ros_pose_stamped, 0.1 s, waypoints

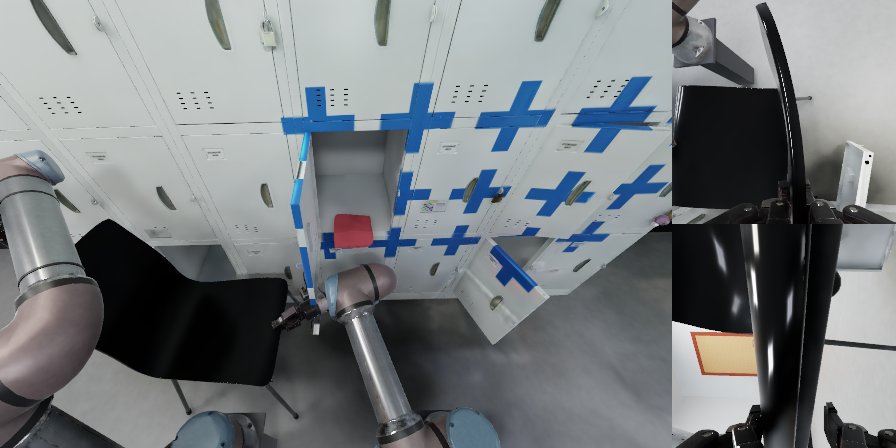R 349 232 -18, -50 86 3, 0 3 -100, 51. L 366 724 385, -10 -25 -96, 3 97 -26, 11. Camera -51 -15 982, 68 1 -73, -1 -100 -2
right_pose: {position: {x: 0.3486, y: 0.2321, z: -0.0184}, orientation: {x: -0.672, y: -0.189, z: 0.180, w: 0.693}}
right_gripper: {position: 0.0515}
left_pose: {position: {x: 0.3663, y: 0.7236, z: 0.3854}, orientation: {x: -0.022, y: -0.990, z: 0.129, w: 0.046}}
left_gripper: {position: 0.0114}

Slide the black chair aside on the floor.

right_pose: {position: {x: 0.3486, y: 0.2301, z: -0.0170}, orientation: {x: -0.672, y: -0.188, z: 0.179, w: 0.693}}
right_gripper: {position: 0.0117}
left_pose: {position: {x: 0.3663, y: 0.7236, z: 0.3874}, orientation: {x: -0.021, y: -0.991, z: 0.127, w: 0.043}}
left_gripper: {position: 0.0003}
